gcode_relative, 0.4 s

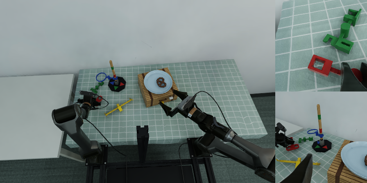R 204 -115 264, 75 64 -13, 64 -76 -8, 100. L 361 341 42, 80 -5 -60, -17 -97 -14, 17. Camera -155 49 981, 50 -1 -87, -7 -100 -2

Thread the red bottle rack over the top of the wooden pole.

T2 G91 G1 X20.8 Y-34.2 Z64.7 A1.4 B-1.0 C-1.1 S0.0
